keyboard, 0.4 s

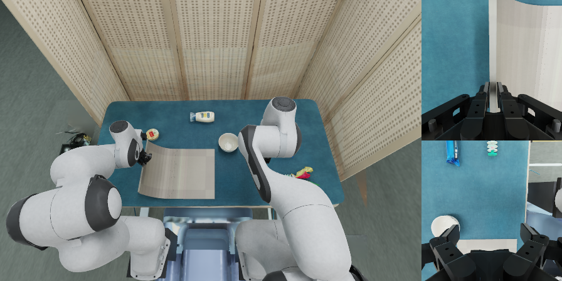R 207 834 423, 0 100 3, -1 3 -100, 85. L -358 1022 459, 0 100 -1, 100 0 -1, 11. Camera 1166, -1 87 50, 100 1 0

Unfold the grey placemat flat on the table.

L> a38 f30 x10
